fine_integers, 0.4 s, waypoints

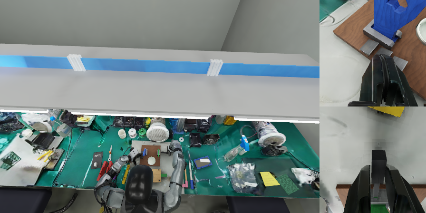R 353 -133 32, -1 19 -98, -100 -5 0, 14. L 319 97 25, 52 -64 -56, -78 -62 0, 0. Camera -48 -66 1090, 64 3 -76, 7 -100 2
35321,-13317,3210,-21773,20738,2104,1373,31864,9655,2477,22252,-10742,11788,0

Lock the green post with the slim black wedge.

36183,-13255,4140,-21600,20681,1712,0,31661,9661,2196,22377,-10704,11480,0
